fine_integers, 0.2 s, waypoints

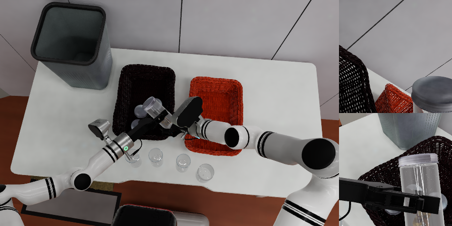R 401 -17 185, 30 57 -77, 86 -51 -5, 61. L 424 22 191, 76 -62 -19, -25 -56 79, 51. Camera 111 -47 1110, 33 4 -94, 11 -99 0
40052,-1749,18453,-23106,-12839,-8031,6111,42423,2237,19124,18857,2498,10776,5117

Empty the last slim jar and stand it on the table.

39328,-3598,21186,-23946,-12443,-7797,6198,42402,2225,19109,19816,-841,13000,3324
